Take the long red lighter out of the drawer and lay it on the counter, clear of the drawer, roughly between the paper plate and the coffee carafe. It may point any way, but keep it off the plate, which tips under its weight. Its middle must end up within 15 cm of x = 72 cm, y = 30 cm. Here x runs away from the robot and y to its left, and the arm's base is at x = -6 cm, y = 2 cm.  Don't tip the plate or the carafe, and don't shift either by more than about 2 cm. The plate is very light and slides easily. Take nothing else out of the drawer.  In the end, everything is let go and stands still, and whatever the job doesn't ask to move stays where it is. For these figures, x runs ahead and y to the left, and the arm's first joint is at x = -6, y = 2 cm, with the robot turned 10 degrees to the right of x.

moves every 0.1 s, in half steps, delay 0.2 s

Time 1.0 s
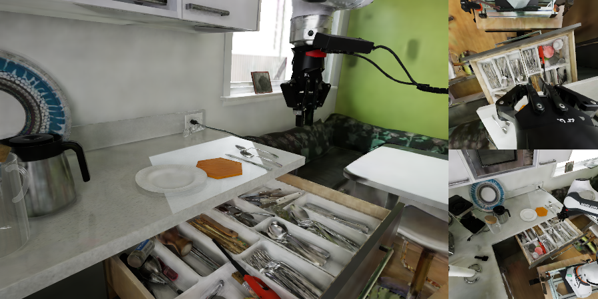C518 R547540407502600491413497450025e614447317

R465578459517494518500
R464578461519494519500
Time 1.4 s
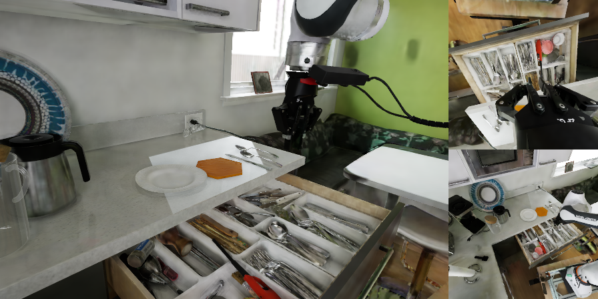C518 R540552403495600499416495446025e615447315

R466578464517492518500
R467578466518492516500
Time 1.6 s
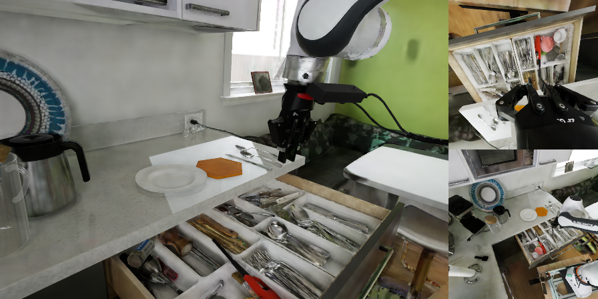C518 R537559400490599503417494445025e616447315

R466582468516492516500
R465586472514492515500
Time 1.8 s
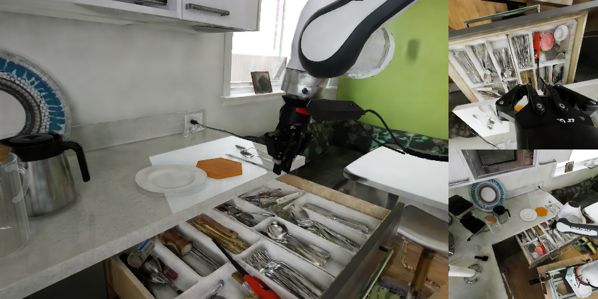C518 R535565398486599508418493443025e615447315

R464588474512492514500
R466592476513492513500
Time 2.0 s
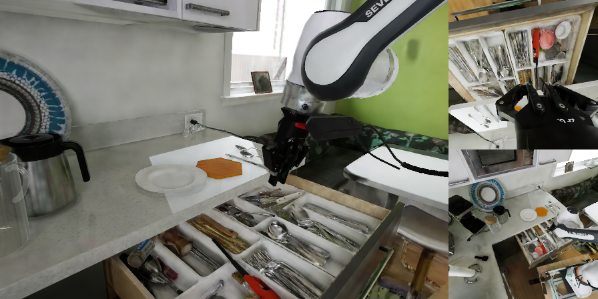C518 R532571395482598511420493441025e614447317

R465594478511492512500
R466596481510492509500
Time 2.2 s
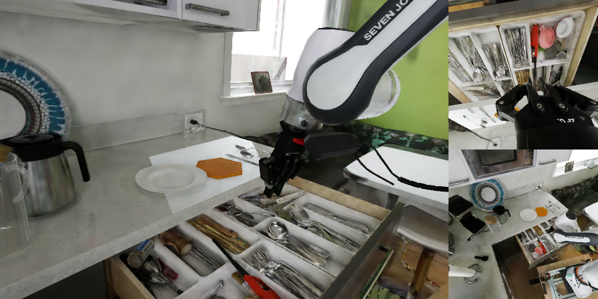C518 R530575394480597514421492440025e612447319

R468598481508492509500
R467598485508494507500
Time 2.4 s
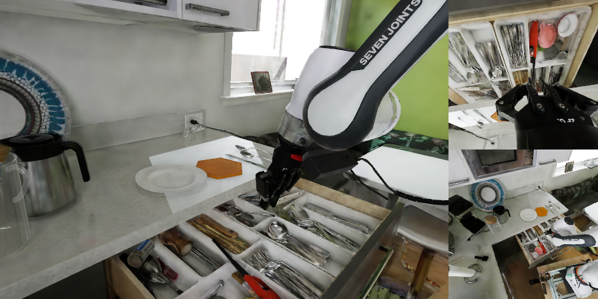C518 R527584391476596517422491438025e606447325

R472598489507494504500
R478592495
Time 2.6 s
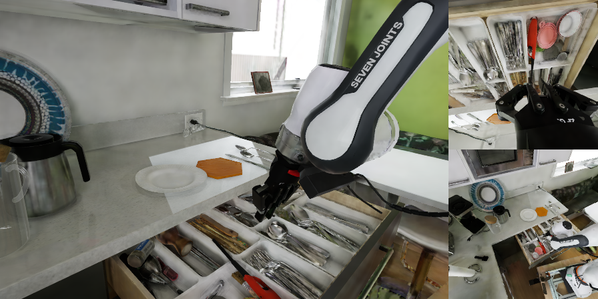C518 R525590389473595518423490437025e599447331

R484580499
R482566503
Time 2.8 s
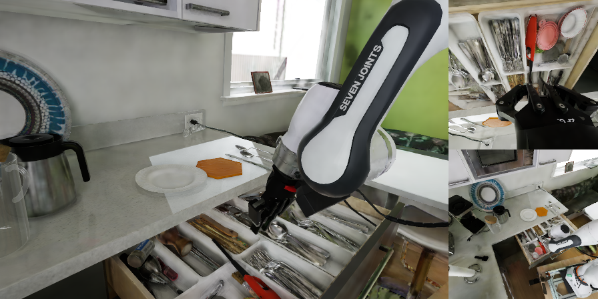C518 R524597388472594520424491435025e592449337

R481544506
R481534506
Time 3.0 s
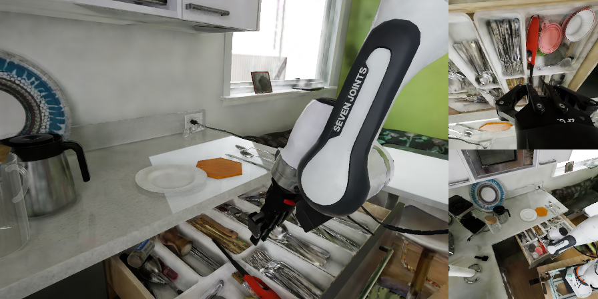C518 R524602387473594520425492435025e587452342

R483528507
R484524505
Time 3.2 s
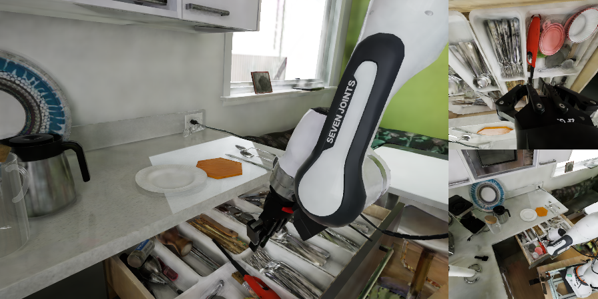C518 R523605387473594520425492435025e583453344

R486524504
R486522504
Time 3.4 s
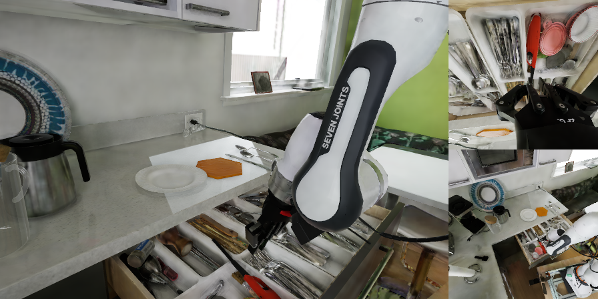C518 R523607387473594520425492435025e582454346

R486522504
R486522504
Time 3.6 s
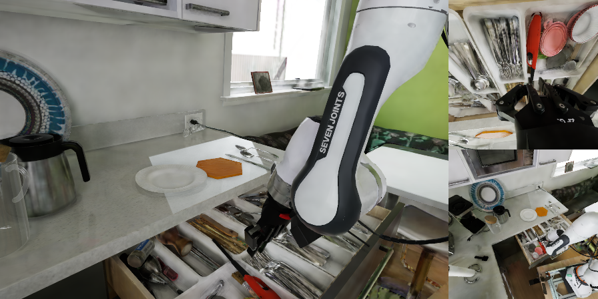C518 R523609387473594520425492435025e580456347

R486518504
R488512505
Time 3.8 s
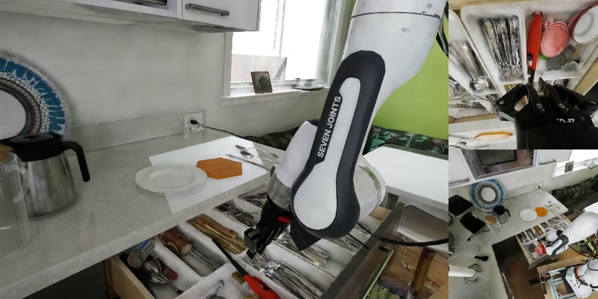C518 R522610387473594520425492435025e578457349

R488506505
R488502505
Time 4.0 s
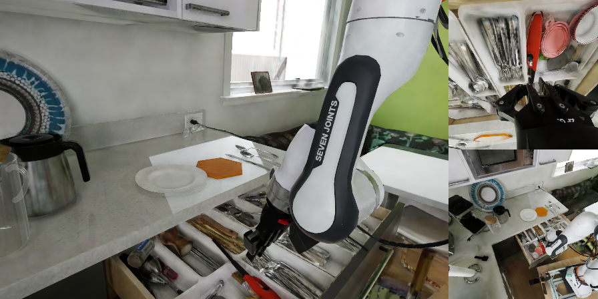C518 R522612387473594520425492435025e577458350

R491498503
R491498503
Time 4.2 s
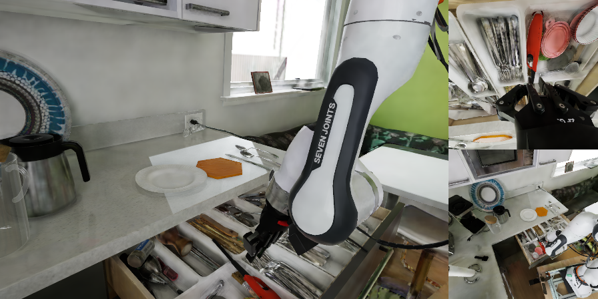C518 R522612387473594520425492435025e577458350

R492498504
R495500503
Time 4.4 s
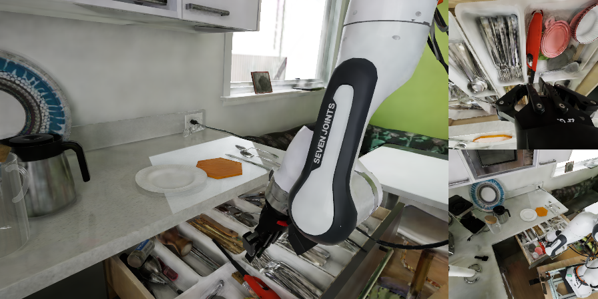C518 R521612387473594520425492435025e577458350

hold
hold
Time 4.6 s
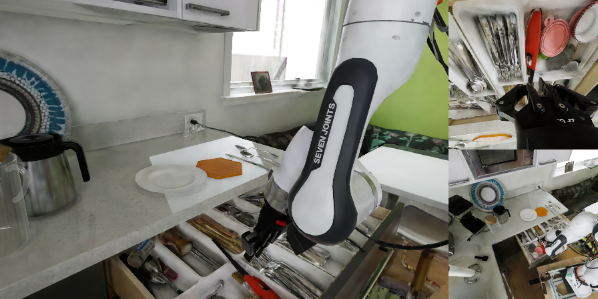C518 R521612387472594520425491435025e577458350

hold
hold
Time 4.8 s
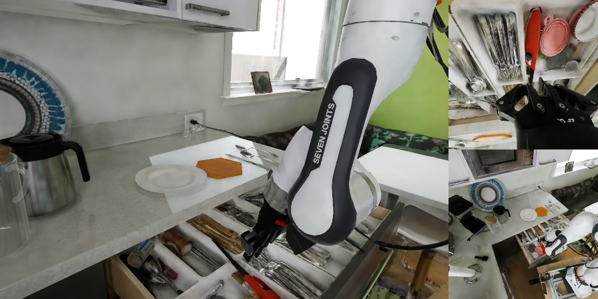C518 R521612387472594520425491435025e576458351

hold
hold
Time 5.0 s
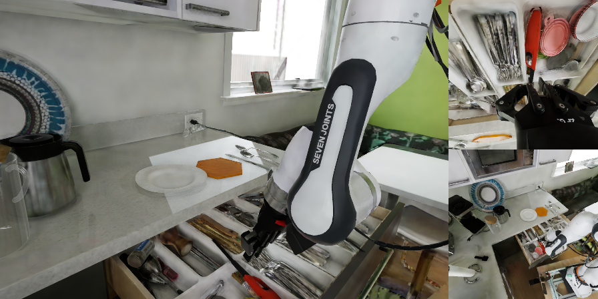C518 R521612388472594520424491435025e576458351

hold
R493518502501496498500
R487538506499492496500
R482550509501492496500
R482554511501490496500
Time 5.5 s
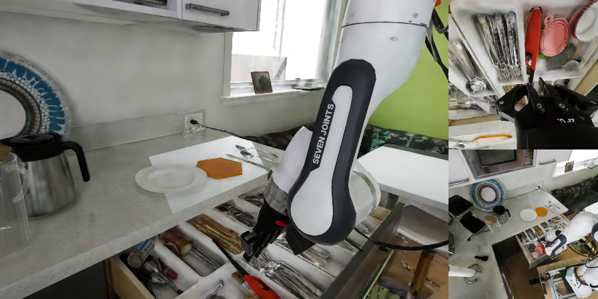C518 R520613387472594519425491435025e575459352

R487550513503492497500
R491542514503494497500
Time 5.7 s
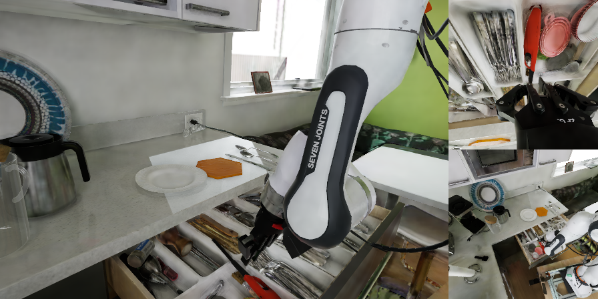C518 R519616387472594518426491434025e573462354

R493534515503494497500
R496526513503494497500
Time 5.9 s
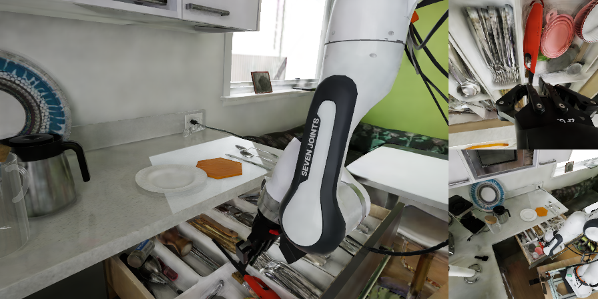C518 R518619388472594518426491434025e570464356

R494522511503494497500
R494522511503494497500
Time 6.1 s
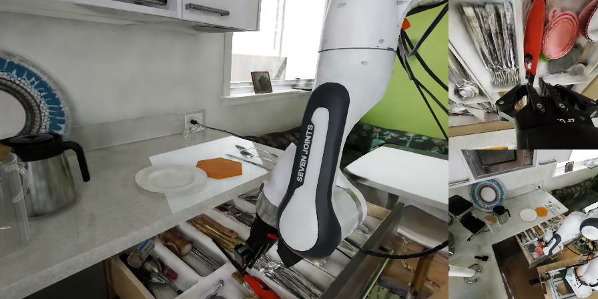C518 R517621388472594518426491433025e569466358

R495522509503494497500
R493522508503496497500
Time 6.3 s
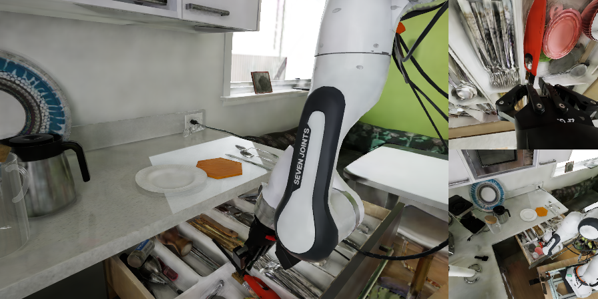C518 R517623388472594518426491433025e568467359

R493522508505496497500
R494522506505496497500
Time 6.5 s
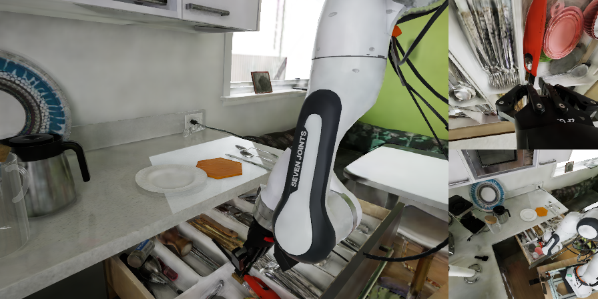C518 R516624389472595517426491433025e567468360

R494520506505496497500
R496520507503496497500
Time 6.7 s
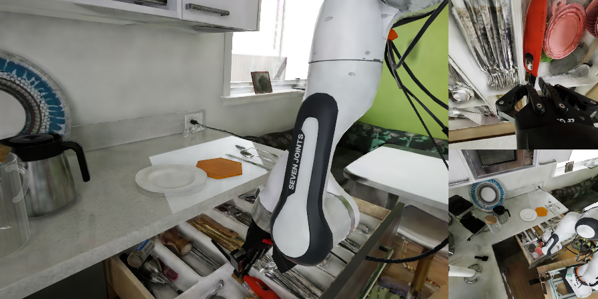C518 R515626389472594518426491433025e565470361

R498514508503496497500
R499510508505496497500
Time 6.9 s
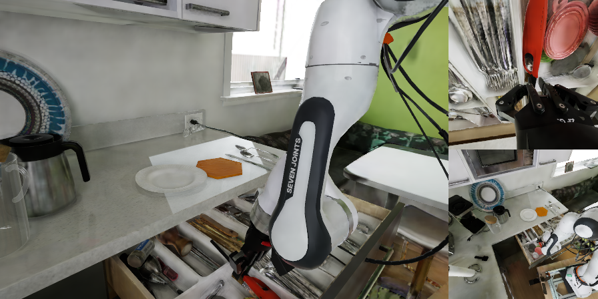C518 R515627389472594517426491433025e565471361

R502506507505496497500
R504504506505496497500
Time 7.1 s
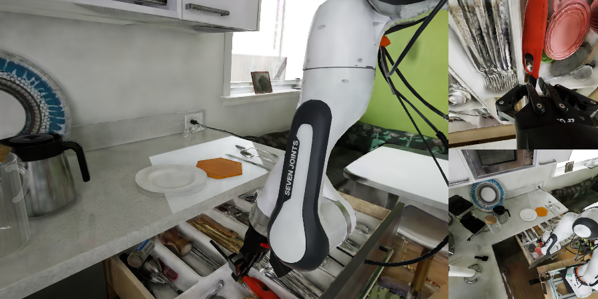C518 R514628389472594517426490433025e564472362

R504502506503496497476
R504502506503496497476
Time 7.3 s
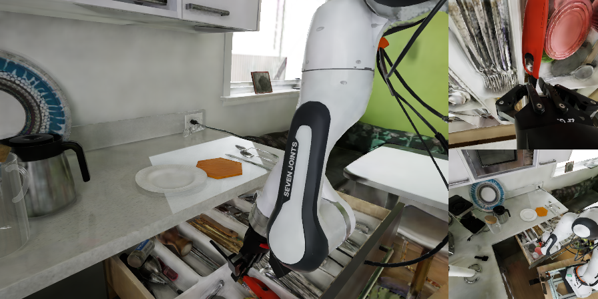C518 R514628389472594518426490433025e564472362

R503500505503496497478
R501500503503496497484
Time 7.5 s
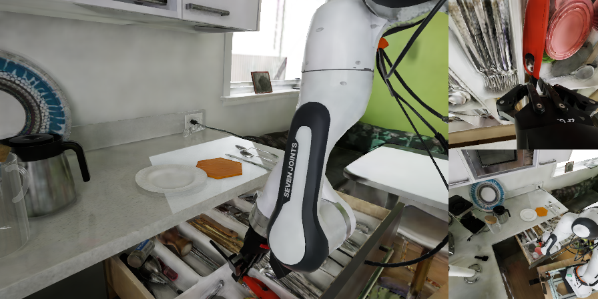C518 R515628389472594518426491433016e563472362

R501500503501498498485
R502500501501500498485
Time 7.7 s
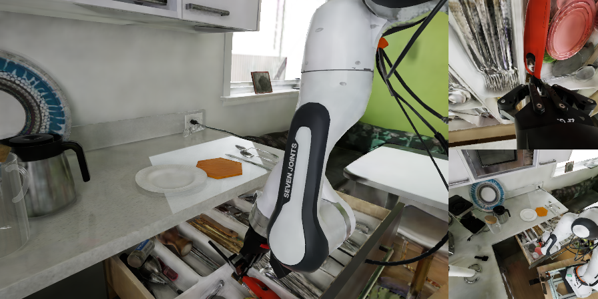C518 R515628389472594518427492432016e563472361

hold
hold
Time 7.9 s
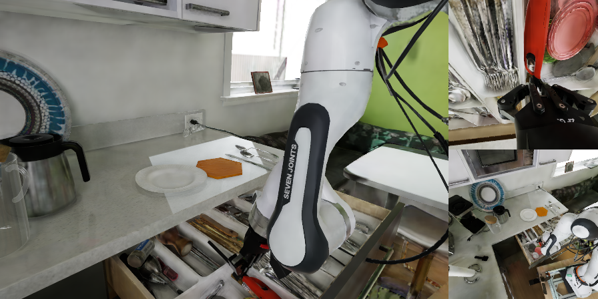C518 R515628390473594519428493431016e563472361

hold
hold
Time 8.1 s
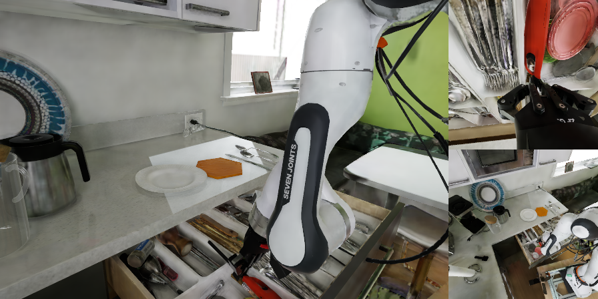C518 R515628390473594519428493431016e563472361

R502488501
R500474500
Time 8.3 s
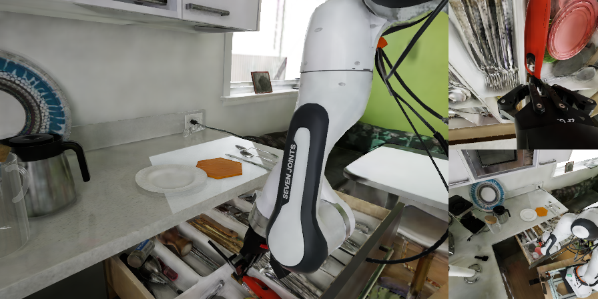C518 R515628390473594519427493432016e562472361

R500446500
R498418499
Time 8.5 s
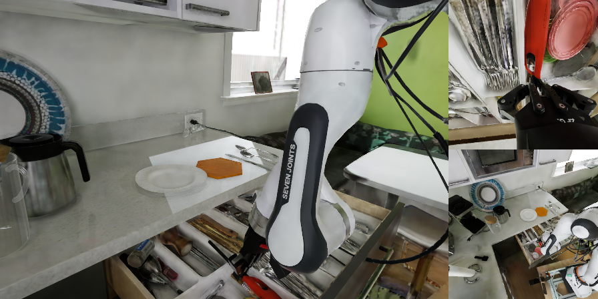C518 R515628390473594519427493432016e563472360

R496382499
R497354495496498499490
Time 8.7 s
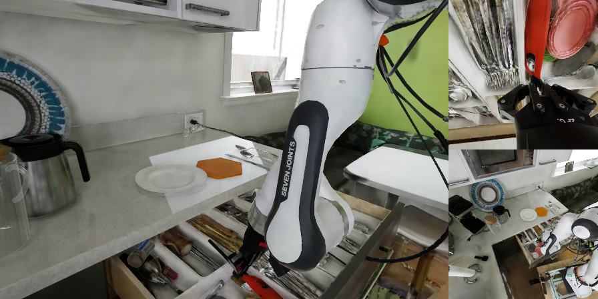C518 R514626391473595519427493432016e564470359

R498334493495498496490
R496322492493498496490
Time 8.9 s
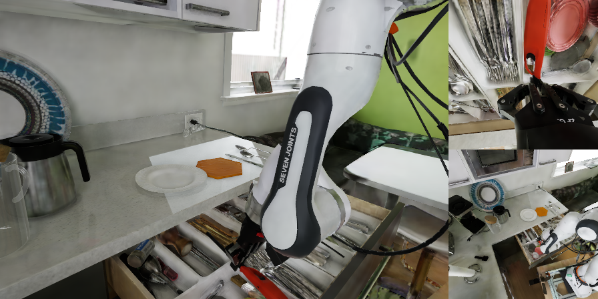C518 R512620392474595519427493432016e567466355

R488320492493500496490
R479324487490500497490e663432433
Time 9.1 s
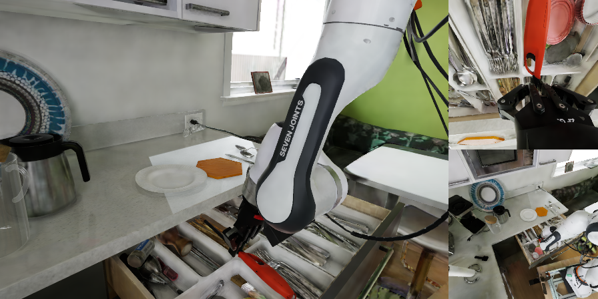C518 R511607394476595518427494431016e576457346

R478348489490504497490
R480374498494506498490
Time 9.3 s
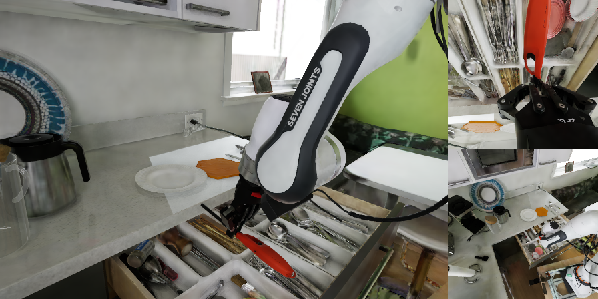C518 R509598394476596517429494430016e582453341

R489420501496506499490
R498460499
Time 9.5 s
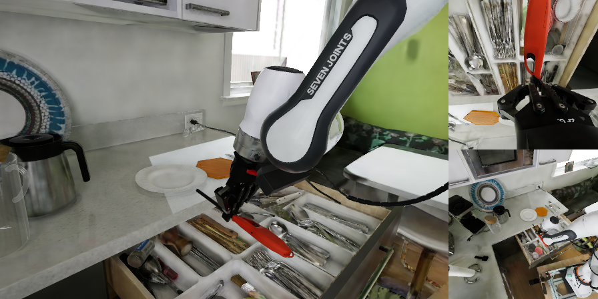C518 R506585393477596514428493431016e593449337

R505488497
R507498498
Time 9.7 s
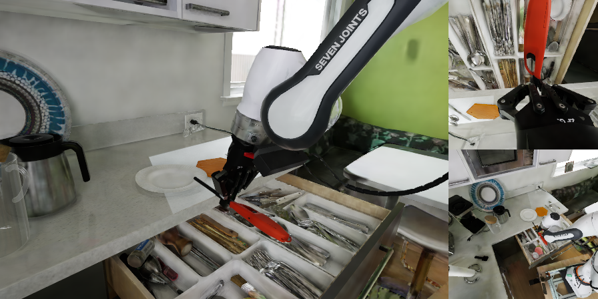C518 R505580394476596513428492431016e597448337

R505498497
R504498499
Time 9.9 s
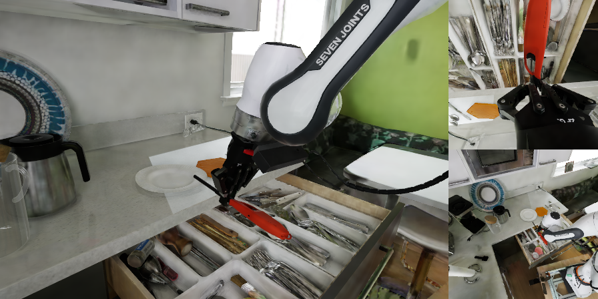C518 R505580394477596513428492431016e597448336

R504498499
R504498499
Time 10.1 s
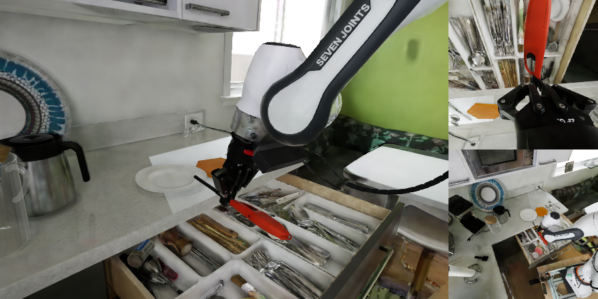C518 R505580393477597513427492432016e597448336

R503496499
R503496499
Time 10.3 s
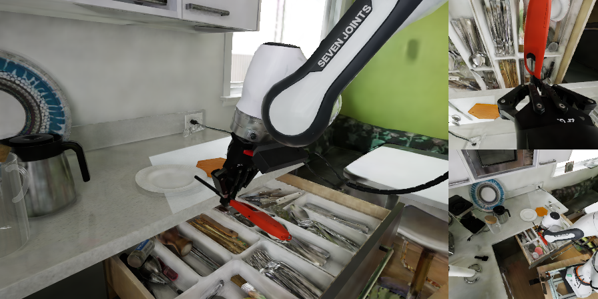C518 R505580394478597514427493432016e597448336

R501496498
hold
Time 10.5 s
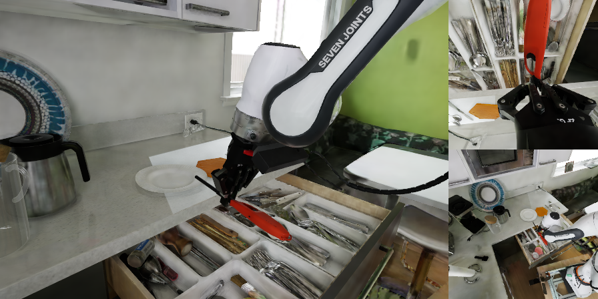C518 R505580394478597514427493432016e597448336

hold
hold
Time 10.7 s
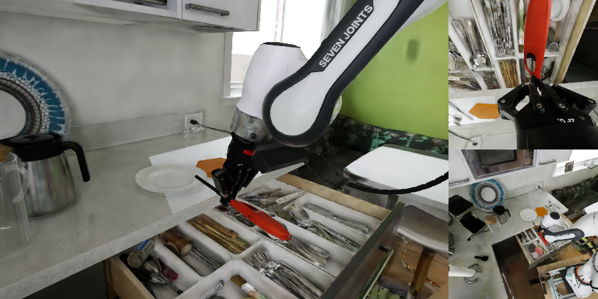C518 R505580394478597514427493432016e598448336

hold
hold
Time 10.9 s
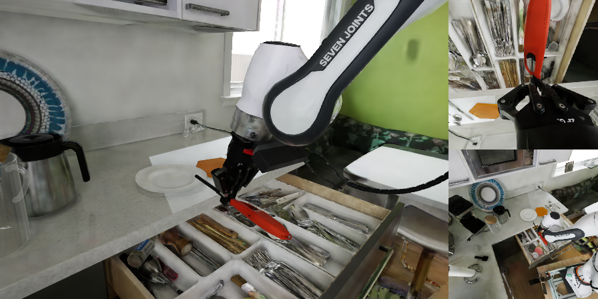C518 R505579394478597514427493432016e598448336

hold
R476500509500498500490
R450498519500496500490
R422496532499492497490
R402500542499490497490
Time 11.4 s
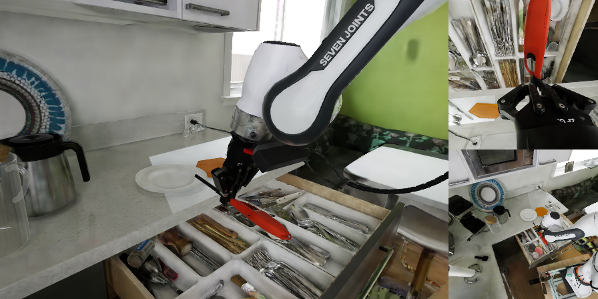C518 R504579394477596514427492432016e597448336

R392506549499488496490
R413516541499490496490
